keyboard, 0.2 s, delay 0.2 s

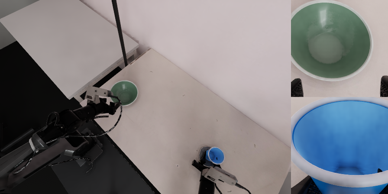R 306 725 27, 44 38 82, 88 0 -47, 52. L -162 614 260, 43 70 57, 90 -27 -35, 77. Camera 751, 0 90 43, 100 0 0

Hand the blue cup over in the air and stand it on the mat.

R> r1 x2 L> a12 f1 w8 k5 q6 l1
